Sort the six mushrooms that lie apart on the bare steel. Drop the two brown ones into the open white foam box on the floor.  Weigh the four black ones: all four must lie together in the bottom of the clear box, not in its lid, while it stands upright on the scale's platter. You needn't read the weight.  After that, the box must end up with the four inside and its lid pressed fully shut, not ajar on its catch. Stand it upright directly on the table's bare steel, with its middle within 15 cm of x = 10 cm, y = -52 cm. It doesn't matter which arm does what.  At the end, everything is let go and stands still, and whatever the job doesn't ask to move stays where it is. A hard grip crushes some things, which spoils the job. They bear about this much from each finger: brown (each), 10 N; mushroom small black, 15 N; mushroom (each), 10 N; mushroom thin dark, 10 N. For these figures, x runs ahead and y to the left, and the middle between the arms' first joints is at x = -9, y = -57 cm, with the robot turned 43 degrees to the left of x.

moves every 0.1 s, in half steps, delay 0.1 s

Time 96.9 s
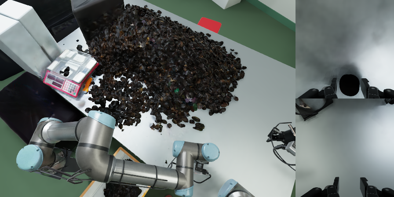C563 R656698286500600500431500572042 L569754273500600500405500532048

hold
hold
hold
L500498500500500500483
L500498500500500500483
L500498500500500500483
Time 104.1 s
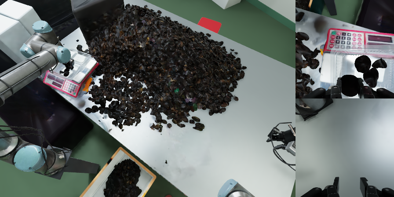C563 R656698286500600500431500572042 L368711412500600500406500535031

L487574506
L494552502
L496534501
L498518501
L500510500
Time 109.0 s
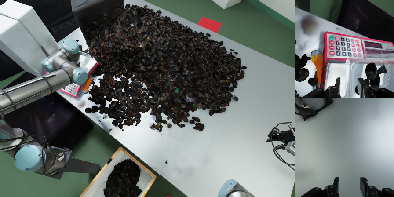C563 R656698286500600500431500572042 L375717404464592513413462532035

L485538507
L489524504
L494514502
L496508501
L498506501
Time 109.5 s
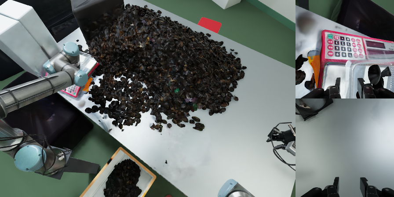C563 R656698286500600500431500572042 L373721405464592513413462532035

L498504501
hold
hold
hold
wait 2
L500498500500500500466
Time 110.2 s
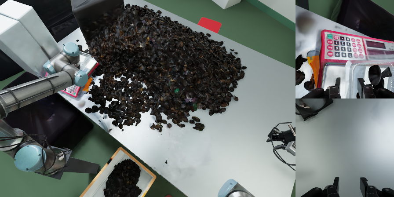C563 R656698286500600500431500572042 L373722405464592513413461532035

L500498500500500500466
L500498500500500500466
hold
L500498500500500500476
L501498502500500500491
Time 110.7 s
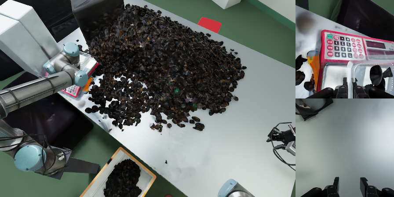C563 R656698286500600500431500572042 L373722405464592513413461532010

L501486502499500498491
L501474502499500498491
L500456500
L502440499
L502436499
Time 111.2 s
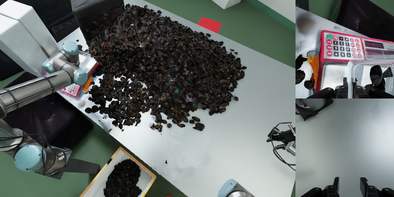C563 R656698286500600500431500572042 L373719405464592513413462532010

L502434499
L500452500
L500470500
L500484500
L500494500
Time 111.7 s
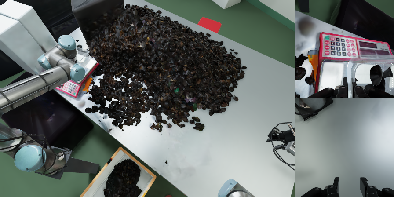C563 R656698286500600500431500572042 L373711405464593513413462532009

hold
hold
hold
R500500500500500500460 L511500490500502500492
R500500500500500500460 L524500482500504500492
R500500500500500500460 L543500463500508500492
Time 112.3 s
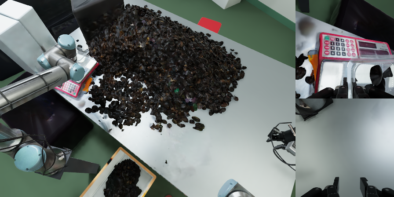C563 R656698286500600500431500572042 L373711405464593513413462532009

L559502447501512502492
R500500500500500500470 L581502427501516502492
R500500500500500500483 L600502413500520500492
L620502396500524500492
L634502383500528500492
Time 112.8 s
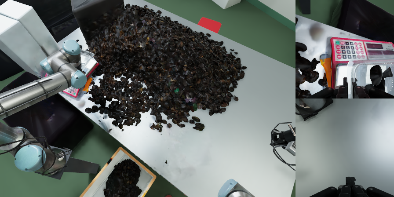C563 R656698286500600500431500572002 L383710396465592516416462538009

L644502373500530500492
L650502367500532500492
L651502364500532500492
L655502361500532500492
L655504361499532503492
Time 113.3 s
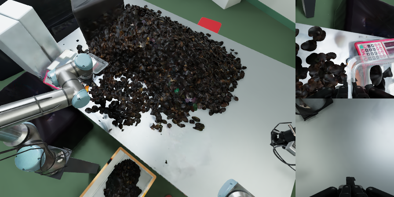C563 R656698286500600500431500572001 L405710378468593521422462550009

L655504361499532503492
L655504361501532502492
L655502361500532500492
L655502361500532500492
L656502361500532500492
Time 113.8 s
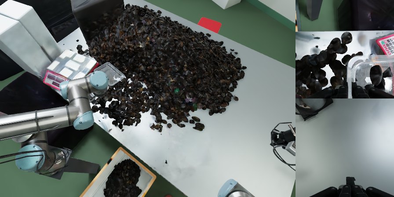C563 R656698286500600500431500572001 L429711358472592526432462563009

L656502361500532500492
L658502360500532500492
L656502361500532500492
L658502360500532500492
R491510499497504505500 L656504361501532502492
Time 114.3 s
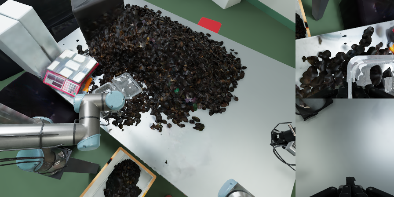C563 R656698286500600500431500572001 L452710337477593530443462573009

R482520495495508510500 L658506358501532502492
R466538492492516520500 L656510359501532502492
R452554488488524527500 L656514359500532500492
R433574482485534538500 L656522361500532500492
R419588478481542546500 L656526361500532500492
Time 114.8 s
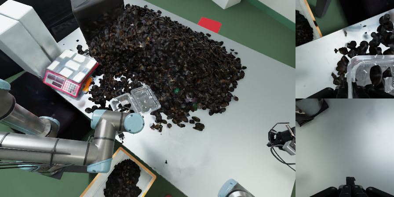C563 R653702285493600498435497576001 L476711316482592534457462582009

R401608473479550557500 L657534362500532500492
R388622471475558565500 L657538362500532500492
R379634470473562572500 L655546363500532500492
R372638468470566575500 L655550363500532500492
R376632469471564573500 L653558364500532500492
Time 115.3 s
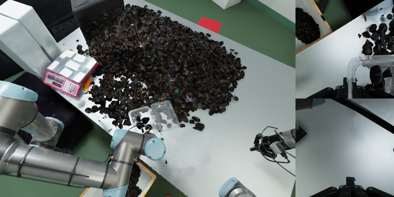C563 R638718282462592493459491591001 L500716296488593536471462588009

R381624471472560568500 L652564366500532500492
R395608475476552561500 L650568367500534500492
R409596479479546553500 L649572369500534500492
R427576484482538542500 L642570374501532502492
R441562488486530534500 L634568381503530501492
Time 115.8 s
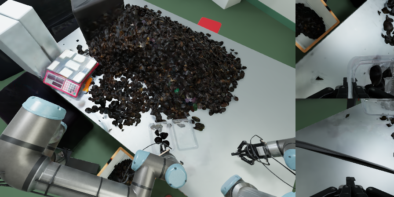C563 R621737277432573497491495599001 L523724276494593537486462592009

R460540492490522522500 L619562394503526501492
R475526495494514515500 L604556407502522499492
R486514496496508508500 L585546424500518500492
R493506498 L570540437500514500492
R497504499 L547528457500510500492
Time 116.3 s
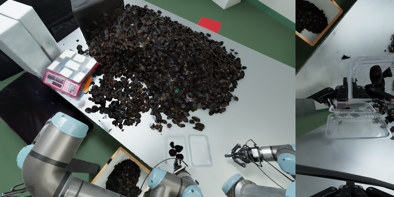C563 R615743276424565501502500600001 L540733261499592538498462592009

L529518474500506500492
L514512485
L506508494
L503506495
L501506497
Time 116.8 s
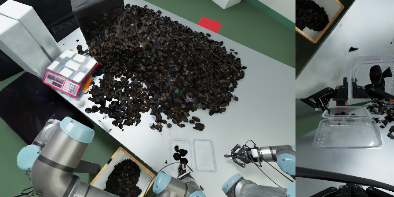C563 R615743276423564502503501600001 L545735257500593538501462593009

L501506497
hold
hold
hold
hold
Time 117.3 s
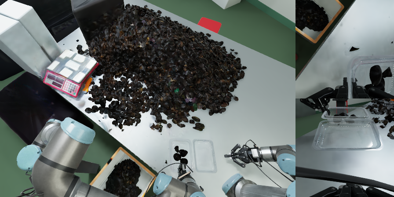C563 R615743276423564502503501600001 L545736257500592538501462592009

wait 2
R485508501
R473518500
R446532503
R425544501
R404540502
R389534501
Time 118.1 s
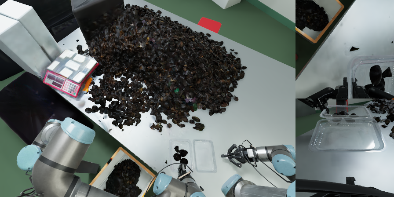C563 R610746276424565501502500600001 L545736257500592538501462592009

R384516500
R384502500
R410472500
R437448500
R470428499 L498504501
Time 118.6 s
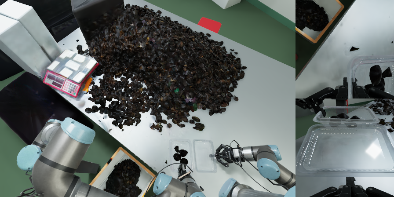C563 R594748277424565501502500600001 L545736257500592538501462592009

R493416498 L498512501
R500410500 L498532501
R500406500 L500550500
R481414500 L500566500
R462420500 L500580500
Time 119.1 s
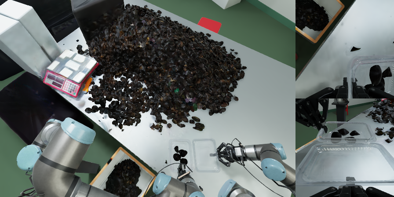C563 R592736277423564501502500600001 L545738257500593538501462592009

R443430500 L500574500
R429438500 L500566500
R427448501 L500550500
R429456502 L500536500
R448470500 L498524501
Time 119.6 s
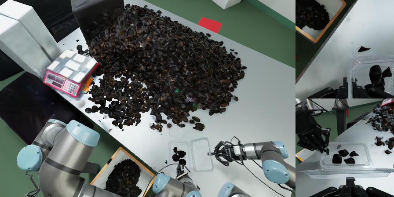C563 R584726277424564501502501600001 L545748257500592538501462592009

R465480501 L498516501
R482490502 L498510501
R490494501 L500508500
R496498501 L500506500
L500506500
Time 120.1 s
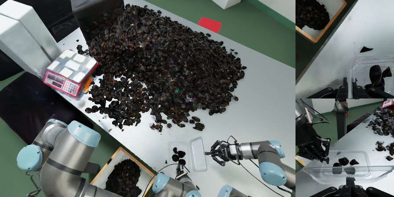C563 R578723277423564501502501600001 L545749257500592538501462592009

hold
hold
hold
hold
L500498500500500500518
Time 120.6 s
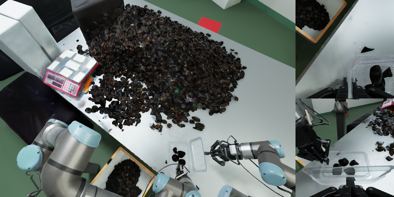C563 R578723277423564502502500600001 L545750257500592538501462592009

L500498500500500500518
L500496500500500500518
L500496500500500500518
L500482494500500500512
L500466487
